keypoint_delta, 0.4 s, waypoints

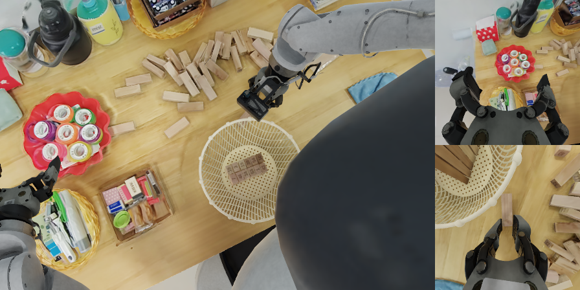R 92 915 271, -36 84 -40, -73 1 68, 21. L -371 715 95, -24 56 79, 96 3 27, 121. Camera 946, 0 98 19, 100 0 0

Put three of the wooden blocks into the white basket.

R510454510501516538534516510
